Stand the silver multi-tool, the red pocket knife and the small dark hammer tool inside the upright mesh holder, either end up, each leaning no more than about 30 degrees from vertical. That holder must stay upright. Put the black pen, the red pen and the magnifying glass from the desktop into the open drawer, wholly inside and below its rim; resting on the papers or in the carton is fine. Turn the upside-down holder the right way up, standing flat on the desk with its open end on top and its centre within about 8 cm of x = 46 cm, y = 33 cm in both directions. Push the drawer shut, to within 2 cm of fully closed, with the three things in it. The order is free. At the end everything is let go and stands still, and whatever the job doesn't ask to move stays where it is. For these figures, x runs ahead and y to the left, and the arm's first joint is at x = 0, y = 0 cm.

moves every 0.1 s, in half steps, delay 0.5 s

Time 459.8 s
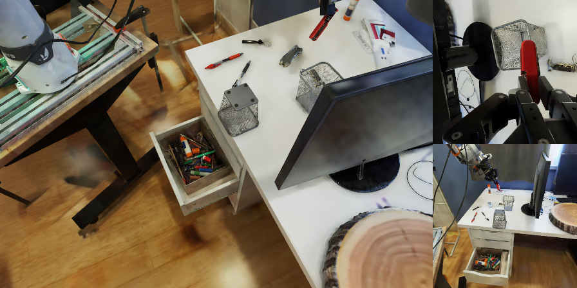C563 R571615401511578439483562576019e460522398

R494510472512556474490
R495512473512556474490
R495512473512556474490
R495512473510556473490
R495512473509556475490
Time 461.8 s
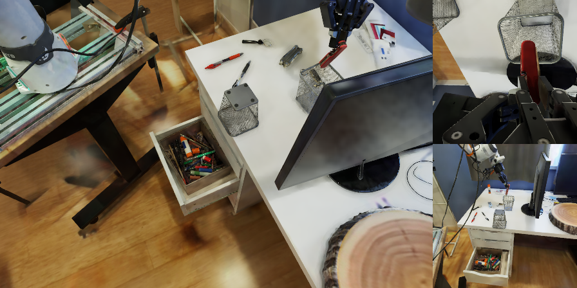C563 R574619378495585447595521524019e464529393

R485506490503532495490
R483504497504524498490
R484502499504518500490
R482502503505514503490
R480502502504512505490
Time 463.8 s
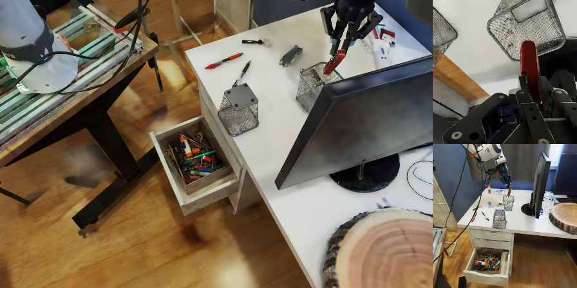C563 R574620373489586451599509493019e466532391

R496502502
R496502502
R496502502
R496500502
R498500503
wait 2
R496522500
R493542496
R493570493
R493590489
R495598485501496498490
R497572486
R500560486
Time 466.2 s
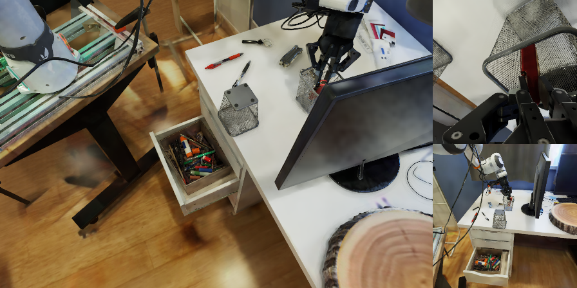C563 R571644370486587452599511491019e469541390

R504520493
R506514494
R506508494
R508502495
R508502495
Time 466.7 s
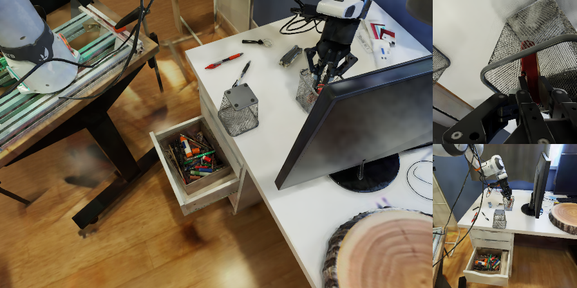C563 R571647369486587452599511491019e469543390

R508502495
R508502495
R508502495
R508502495
R505502496
R500500496
hold
R497500498
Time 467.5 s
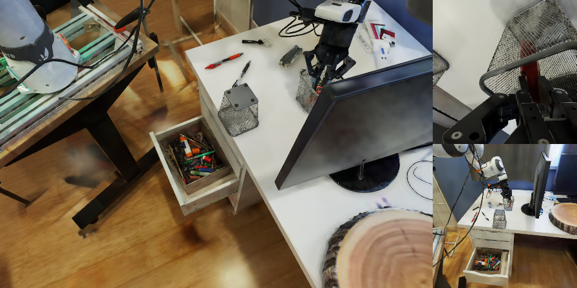C563 R571649369486587452599511491019e469544390

R497498498
R497498498
R497498498
R497498498
R497498498
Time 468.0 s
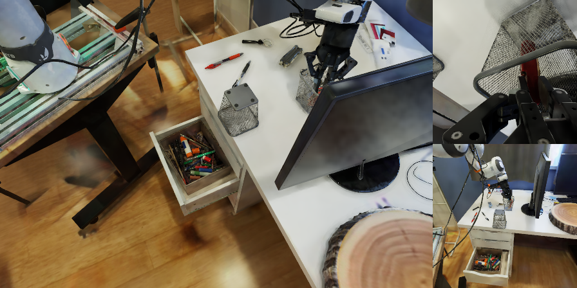C563 R572649369488587452599509492019e469544389

R496498500
R497498501
R497496501
R497496501
R497496501
R497496501500500500514
R497496501500500500509
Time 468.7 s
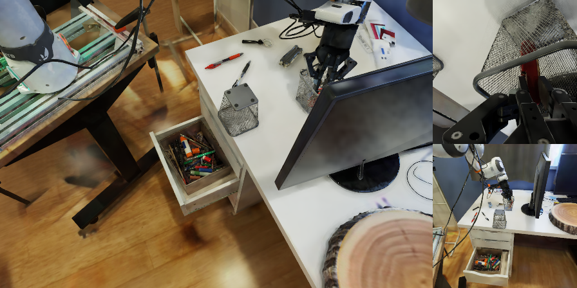C563 R572649368488587451599509492019e469544389

R497494501500500500509
R497494501500500500508
R497494501
R497494501
R496494502
R496494502
R496494502
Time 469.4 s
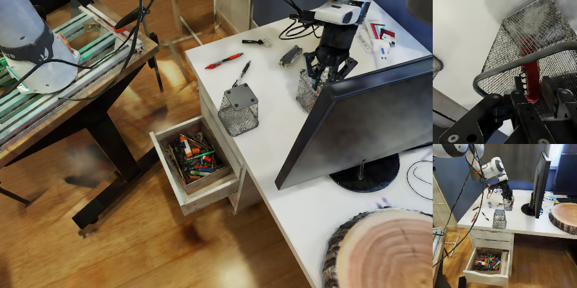C563 R572650368489587451599509492028e469544389

R496494502
R496494502
R497478505
R497464508
R499426513
R497394519
R492394524499490509500
R487406528499480516500
R485446528498466525500
R484478525498456529500
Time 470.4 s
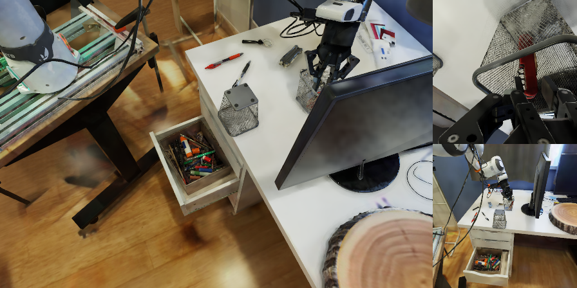C563 R573647368490587451599508493028e469542390

R485500524499450532500
R486508522498448534500
R489506521498446534500
R492502521498446534500
R493500522498446534500
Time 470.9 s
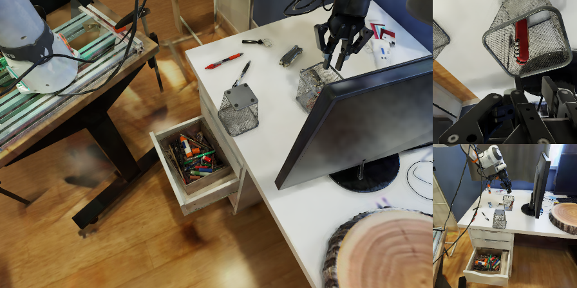C563 R574630372491586449599511502028e467535391

R495500523496446533500
R495500523496448533500
R495500523496448533500
R495500523496448533500
R496500521495448535500
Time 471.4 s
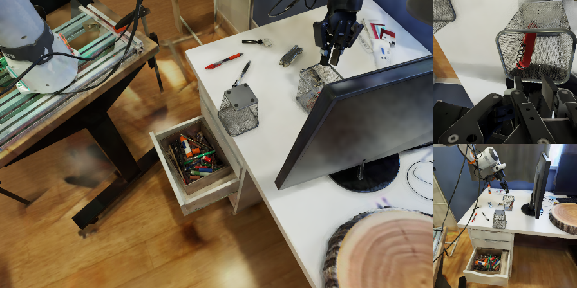C563 R573631376493583445591528532028e466534394

R496498521495448535500
R496498521495448535500
R496498521495448535500
R496500521494448536500
R499500521492448535500
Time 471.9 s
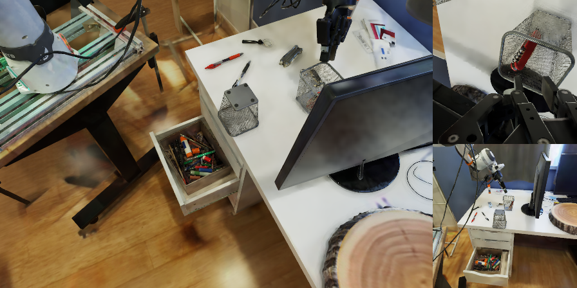C563 R573632380497580440570544556028e466534396

R499500521492448535500
R499500521492448535500
R499500521492450535500
R501498522492450535500
R501498522492450535500
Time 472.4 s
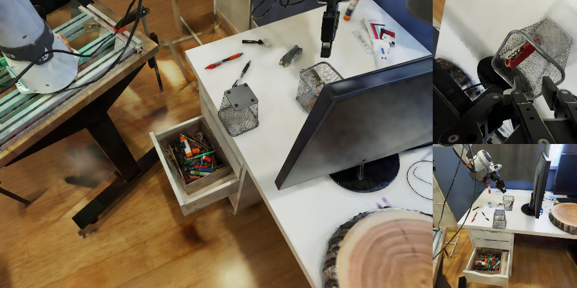C563 R573632384501577437540558571028e465534398

R501498522491450537500
R501498522489450536500
R502500520489450536500
R502500520489450536500
R502500520488452537500
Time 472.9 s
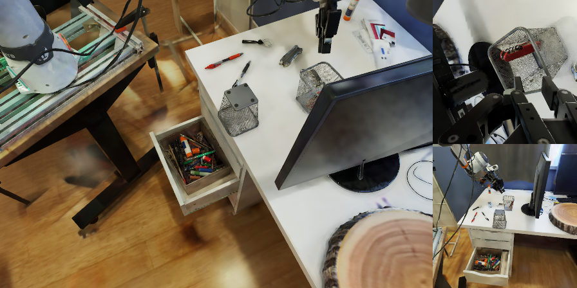C563 R573632387506574433505567574028e465534400

R502498520488452537500
R501498522487452536500
R501498522487452536500
R501498522487454536500
R502498520487454536500
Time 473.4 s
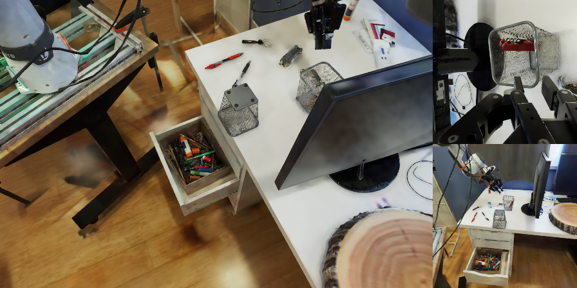C563 R573633391511571430469569565028e464534401

R503500521484454537500
R503502521484454537500
R502508523484454537500
R504514524484454537500
R504522524484456537500
